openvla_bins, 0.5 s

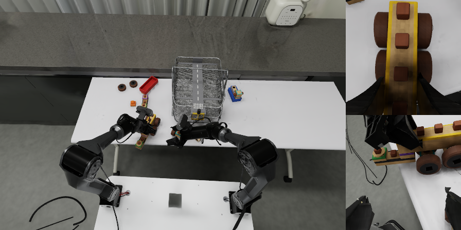R -7 101 909, -84 16 52, 30 -65 70, 80. L -141 67 963, 15 15 98, 93 31 -19, 31. Camera 938, -1 -53 -85

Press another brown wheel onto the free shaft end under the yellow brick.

128 128 128 128 128 128 204 128 128 128 128 129 127 44
